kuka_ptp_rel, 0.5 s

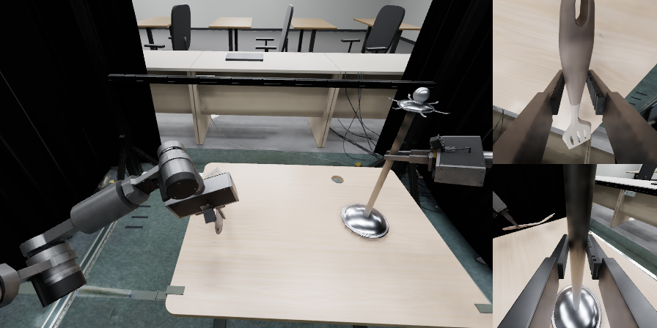R joints 147 -51 -88 -58 89 91 -58, 656 -383 264, 54 78 -33, 82 -58 -2, 18. L joints -138 -95 150 -89 -30 98 100, 588 84 85, 29 -19 -94, -17 95 -25, 23. Torso joints 453. Base. Head 0 38. Camera 138 1 624, 80 0 -61, 1 -100 1

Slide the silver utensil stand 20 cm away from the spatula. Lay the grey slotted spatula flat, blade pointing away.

R: PTP_REL {A1 0.06, A2 0.09, A3 1.38, A4 1.01, A5 -0.95, A6 1.01, A7 -0.83}
R: GRIP(0.0)
L: PTP_REL {A1 3.25, A2 -0.75, A3 1.54, A4 -0.04, A5 5.89, A6 1.73, A7 9.12}
L: GRIP(0.0)
